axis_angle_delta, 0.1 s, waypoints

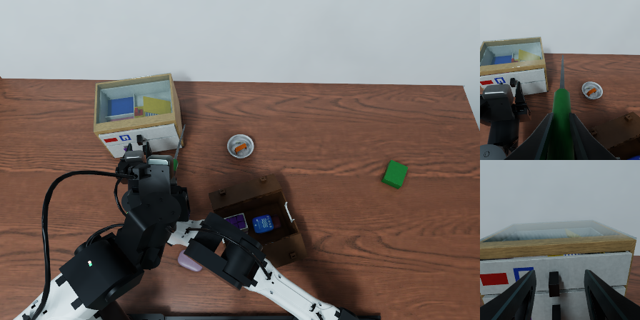R 430 245 144, 98 13 13, 14 -99 -3, 45. L 278 115 297, 90 -3 -43, -2 -100 3, 15. Camera 18 -35 879, 46 1 -89, 2 -100 -1

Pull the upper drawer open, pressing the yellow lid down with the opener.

right position: -0.2 0.6 -2.1; rotation: -0.80 0.57 -0.19 1.6; gripper: 4.4
left position: 3.9 0.7 -2.5; rotation: -0.02 0.28 0.96 11.4; gripper: 0.0
